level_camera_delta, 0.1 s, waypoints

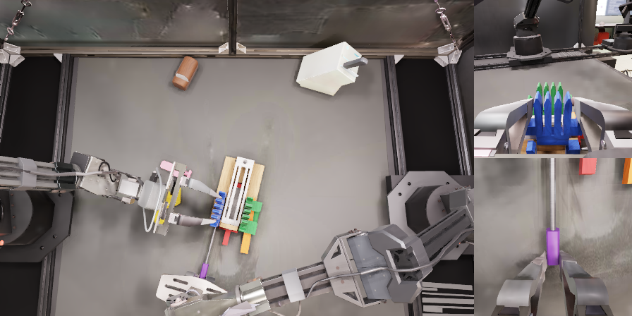R -68 744 -145, 2 100 0, 97 -2 -25, 13. L -37 657 14, 96 11 -25, -25 2 -97, 44. Camera 769, 2 98 18, 100 -2 0

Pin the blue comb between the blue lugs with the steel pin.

R500499499500499500487 L497510503499499502456
